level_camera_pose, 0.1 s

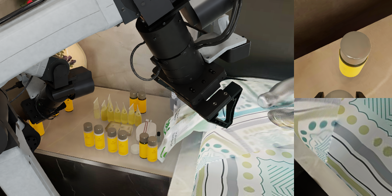R 95 300 461, 44 86 27, 52 0 -85, 98. L -313 541 780, -53 69 50, 67 -2 74, 23. Camera 615, 0 53 85, 100 0 0
R524575365544586527552500415098 L422635445447569550567498574023

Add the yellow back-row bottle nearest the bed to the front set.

L420635445445567550567500574012
